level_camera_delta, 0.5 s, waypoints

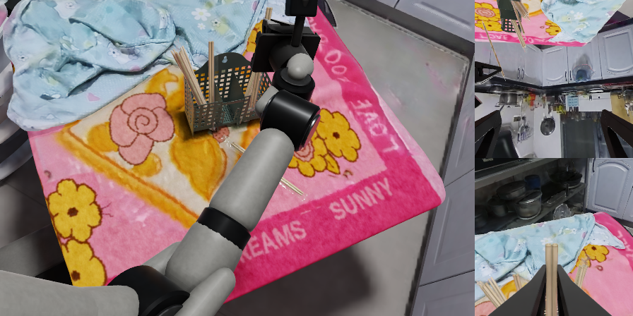R 125 483 513, -21 27 94, 98 9 20, 9. L -250 337 492, 65 62 44, -55 -1 84, 89. Camera 788, 13 88 46, 99 -15 0

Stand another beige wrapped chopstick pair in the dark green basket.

R516484539517505505495 L500500500500500500499
